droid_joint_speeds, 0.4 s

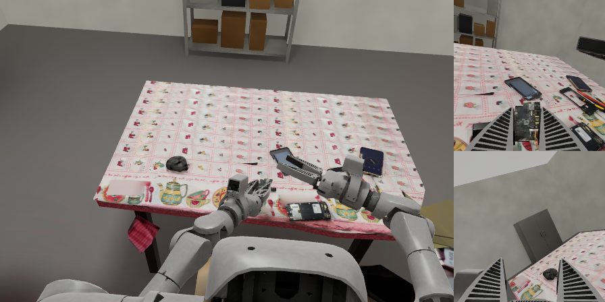R joints -33 -29 -8 -67 41 -17 68, 614 -96 249, 44 90 2, 81 -39 -44, 81. L joints 51 9 24 -102 -24 27 5, 628 -39 121, 83 -43 -36, -36 -90 24, 36. Camera -114 45 988, 71 4 -70, 9 -100 4

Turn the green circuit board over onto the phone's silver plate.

[0.00, 0.00, 0.00, 0.00, 0.00, 0.00, 0.00, 0.32, -0.02, 0.17, -0.26, 0.18, -0.35, -0.42, -0.75, 0.75]
